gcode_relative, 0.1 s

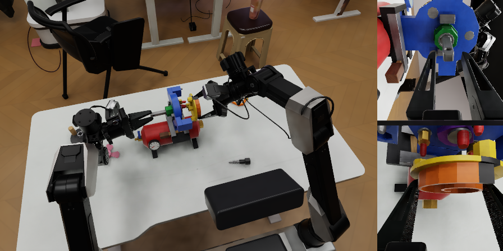R 433 -64 168, 23 76 -60, 94 -1 34, 66. L 440 102 171, 16 -99 2, 0 2 100, 27. Camera -51 109 805, 55 -16 -82, -27 -96 0

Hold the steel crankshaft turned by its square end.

T1 G91 G1 X0.0 Y0.0 Z0.0 A0.0 B0.0 C0.0 S24.1
T2 G91 G1 X-0.2 Y-1.3 Z0.1 A0.0 B0.0 C0.0 S27.3
